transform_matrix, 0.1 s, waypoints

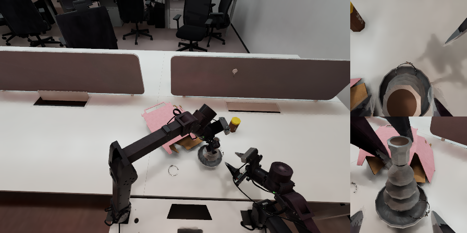R 191 -179 186, 71 61 -34, 65 -76 0, 70. L 266 -105 213, 13 -62 -77, -98 -20 0, 60. Camera -100 75 817, 64 0 -77, 2 -100 2
right matrix: 0.258 0.654 0.711 0.191 0.227 -0.757 0.613 -0.179 0.939 0.003 -0.344 0.186; gripper: 0.070
left matrix: 0.158 -0.979 0.127 0.266 -0.758 -0.202 -0.621 -0.105 0.633 0.002 -0.774 0.213; gripper: 0.060

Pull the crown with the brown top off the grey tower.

right matrix: 0.253 0.646 0.721 0.192 0.216 -0.764 0.608 -0.180 0.943 0.002 -0.333 0.185
left matrix: 0.152 -0.980 0.129 0.266 -0.752 -0.200 -0.628 -0.108 0.641 -0.002 -0.767 0.214; gripper: 0.024
